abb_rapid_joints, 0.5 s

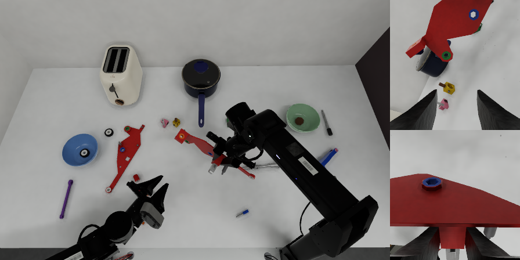R joints 28 99 91 -71 -25 58, 280 -67 132, -10 46 -88, -48 -80 -36, 22. L joints -55 42 6 26 -20 52, 214 105 124, 81 -56 -19, -45 -39 -80, 34. Camera 56 -1 805, 44 1 -90, 0 -100 -1
T_ROB_R: MoveAbsJ [28.3,98.6,91.3,-71.4,-25.0,58.2], vmax, fine, tool0;
T_ROB_R: g_MoveTo 22.1;
T_ROB_L: MoveAbsJ [-55.2,41.8,6.1,25.8,-20.5,52.0], vmax, fine, tool0;
T_ROB_L: g_MoveTo 34.4;

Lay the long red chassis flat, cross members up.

T_ROB_R: MoveAbsJ [27.6,99.2,93.3,-73.4,-26.9,61.0], vmax, fine, tool0;
T_ROB_R: g_MoveTo 0.0;
T_ROB_L: MoveAbsJ [-71.5,79.7,22.6,49.5,-36.3,95.4], vmax, fine, tool0;
T_ROB_L: g_MoveTo 33.6;
